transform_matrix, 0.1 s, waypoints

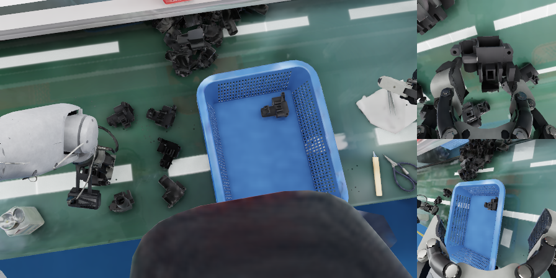R 391 -378 320, 69 49 -53, 19 -83 -52, 121. L 337 279 56, -16 6 -98, 24 97 2, 60. Camera 189 14 1007, 19 -3 -98, -14 -99 0
right matrix: 0.699 0.187 0.690 0.391 -0.260 -0.833 0.489 -0.378 0.666 -0.521 -0.533 0.320; gripper: 0.121
left matrix: -0.956 0.243 -0.164 0.337 0.236 0.970 0.063 0.279 0.175 0.022 -0.984 0.056; gripper: 0.060

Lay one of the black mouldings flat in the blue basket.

right matrix: 0.699 0.187 0.690 0.392 -0.258 -0.834 0.488 -0.378 0.667 -0.519 -0.535 0.320
left matrix: -0.987 0.070 -0.142 0.346 0.066 0.997 0.038 0.250 0.144 0.028 -0.989 0.109; gripper: 0.019
